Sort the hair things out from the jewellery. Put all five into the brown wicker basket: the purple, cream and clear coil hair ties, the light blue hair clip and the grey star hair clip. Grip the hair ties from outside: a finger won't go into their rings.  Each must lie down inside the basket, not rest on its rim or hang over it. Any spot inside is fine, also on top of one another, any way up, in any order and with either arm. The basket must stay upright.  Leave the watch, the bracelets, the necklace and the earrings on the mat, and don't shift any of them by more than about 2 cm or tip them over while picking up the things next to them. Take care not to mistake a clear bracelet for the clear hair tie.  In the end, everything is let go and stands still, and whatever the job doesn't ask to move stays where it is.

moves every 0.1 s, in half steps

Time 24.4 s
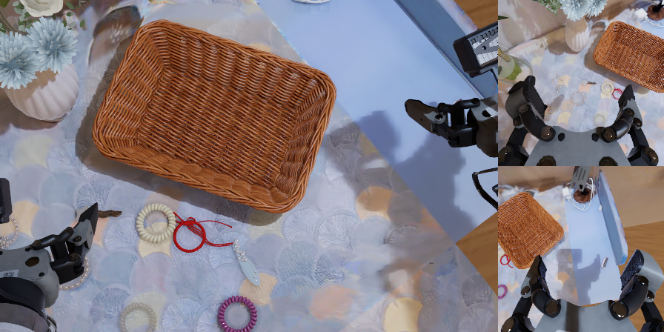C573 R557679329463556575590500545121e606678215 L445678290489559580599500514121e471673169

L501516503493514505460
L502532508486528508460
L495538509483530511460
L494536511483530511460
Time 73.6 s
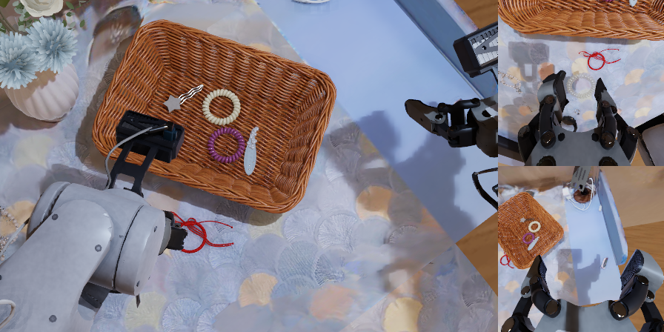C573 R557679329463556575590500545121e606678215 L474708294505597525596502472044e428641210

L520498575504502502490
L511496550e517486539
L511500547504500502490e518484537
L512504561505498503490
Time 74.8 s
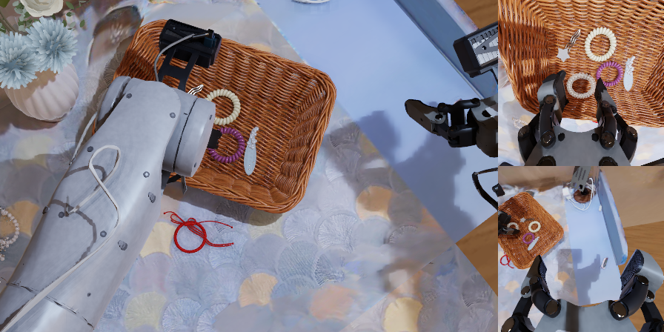C573 R557679329463556575590500545121e606678215 L481719327503594533596507472044e452640233

L502542505
L499522502500500500519
L502508501500500500519
L502502501500500500514
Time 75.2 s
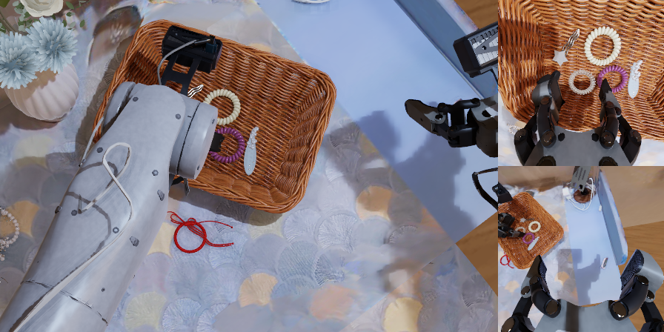C573 R557679329463556575590500545121e606678215 L481723327502594533596507472060e455641234

hold
hold
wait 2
L500478496
L500458491
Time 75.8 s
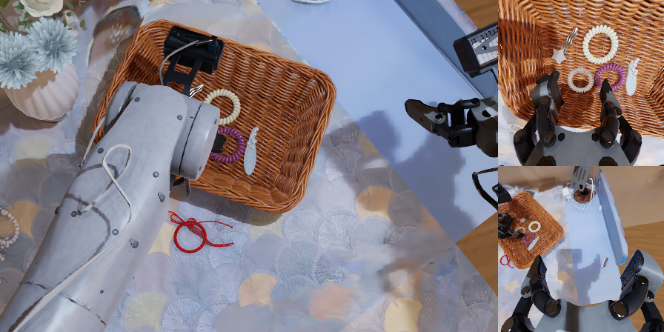C573 R557679329463556575590500545121e606678215 L482721326502595532596507472061e453640233

L498424495
L499400497
L499386493503500499526
L499386481503500499526
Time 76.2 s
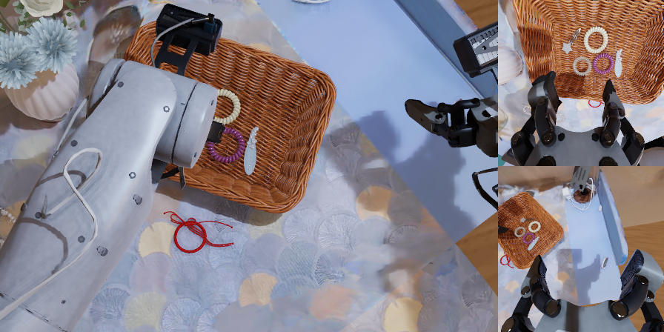C573 R557679329463556575590500545121e606678215 L482702323502595532596507472078e446636232

L498432487503500499515
L500476500
L499498497
hold
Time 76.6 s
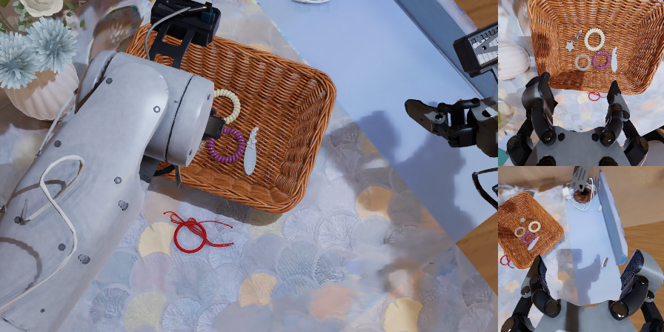C573 R557679329463556575590500545121e606678215 L482696323502594533596508472086e443634231

hold
hold
hold
hold
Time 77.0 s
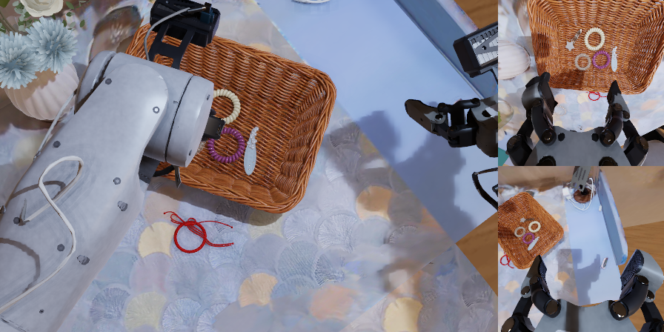C573 R557679329463556575590500545121e606678215 L482696322502594533596507472086e443634231

hold
hold
hold
hold
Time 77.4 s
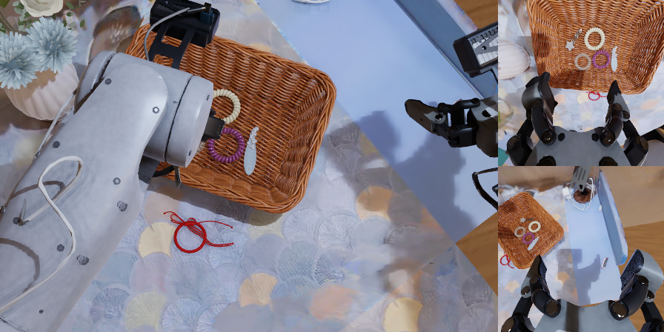C573 R557679329463556575590500545121e606678215 L482696322502594533596507472086e443634231

hold
hold
hold
hold
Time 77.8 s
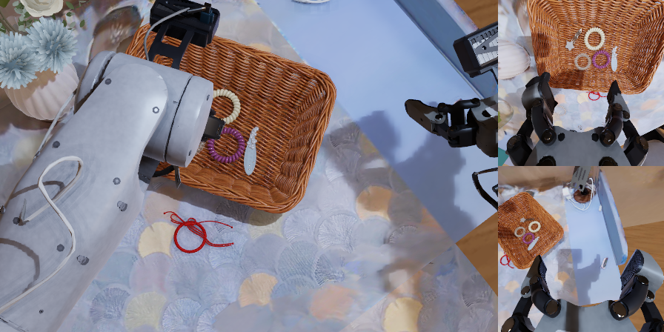C573 R557679329463556575590500545121e606678215 L482696322502594533596507472086e443634231

done
